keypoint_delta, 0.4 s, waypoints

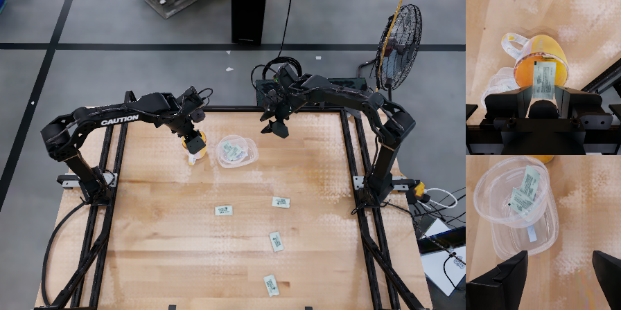R 107 913 537, -61 78 -13, -2 16 99, 49. L -130 915 497, 30 94 17, -50 0 86, 32. Camera 1039, 0 91 42, 100 0 0

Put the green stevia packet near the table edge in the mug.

R500500501500498494500500503 L501527501502499495497499504
